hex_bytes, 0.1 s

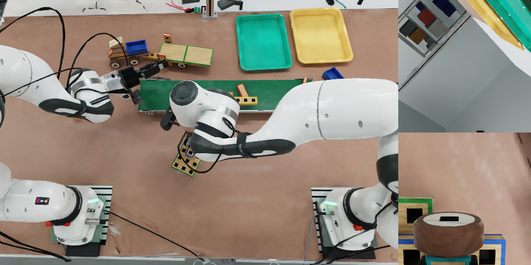R -41 856 268, 3 100 1, 44 -2 90, 32. L -163 772 535, 91 0 41, -29 71 64, 43. Camera 1024, -4 95 31, 100 4 0

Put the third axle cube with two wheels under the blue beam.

85E8BA7D28057FB96DFFD7FF805801800800800838
